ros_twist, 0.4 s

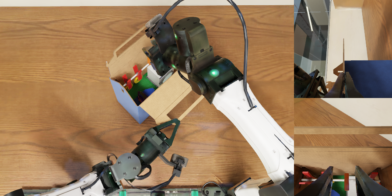R 401 27 287, 57 59 -57, 70 -71 -2, 30. L 205 -43 219, 70 -72 0, 1 1 -100, 3. Camera 53 36 883, 32 0 -95, 0 -100 0

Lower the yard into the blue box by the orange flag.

right_twist: {linear: {x: 0.005, y: 0.005, z: 0.003}, angular: {x: -0.03, y: 0.05, z: 0.01}}
right_gripper: {position: 0.030}
left_twist: {linear: {x: 0.000, y: 0.000, z: 0.000}, angular: {x: 0.00, y: 0.00, z: 0.00}}
left_gripper: {position: 0.000}
